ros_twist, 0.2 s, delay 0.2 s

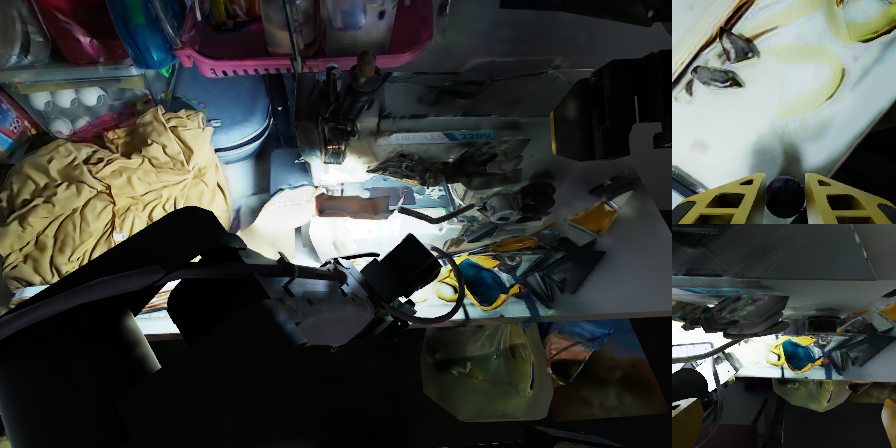R 272 -269 400, 48 1 -88, 3 -100 0, 94. L 246 -113 38, 28 -33 -90, -76 -65 0, 19. Camera 57 2 639, 49 -6 -87, -7 -100 3

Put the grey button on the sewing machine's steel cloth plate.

right_twist: {linear: {x: 0.000, y: 0.000, z: 0.000}, angular: {x: 0.00, y: 0.00, z: 0.00}}
right_gripper: {position: 0.094}
left_twist: {linear: {x: -0.008, y: 0.057, z: 0.030}, angular: {x: -0.03, y: -0.12, z: 0.08}}
left_gripper: {position: 0.016}
